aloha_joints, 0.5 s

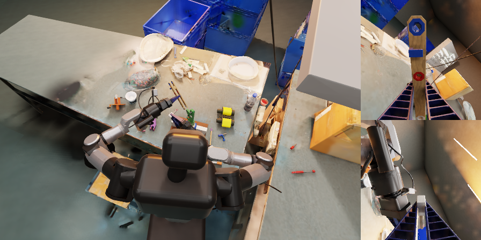R joints -38 -55 59 -145 49 36 -77, 341 56 338, 56 80 22, 1 -27 96, 14. L joints -42 59 -41 -106 -2 2 -28, 531 36 257, 70 -71 0, -44 -43 79, 20. Camera -172 -22 1221, 49 3 -87, 8 -100 1
[-0.736, 1.023, -0.723, -1.850, -0.040, 0.041, -0.495, 0.19, -0.670, -0.965, 1.036, -2.530, 0.858, 0.628, -1.347, 0.13]

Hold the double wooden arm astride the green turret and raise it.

[-0.740, 1.025, -0.730, -1.851, -0.037, 0.036, -0.494, 0.00, -0.553, -0.961, 1.070, -2.476, 0.927, 0.619, -1.435, 0.00]
